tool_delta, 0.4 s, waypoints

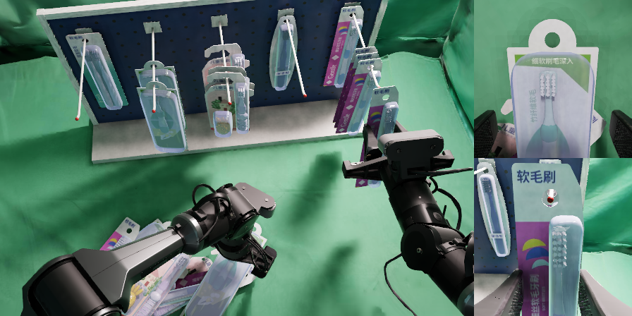R 216 651 411, -11 24 96, 99 -1 12, 40. L -19 861 281, 3 100 8, 86 1 -51, 89. Camera 908, -2 87 49, 100 2 0

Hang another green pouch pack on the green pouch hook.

R500500500500500500489 L500500504500500500499
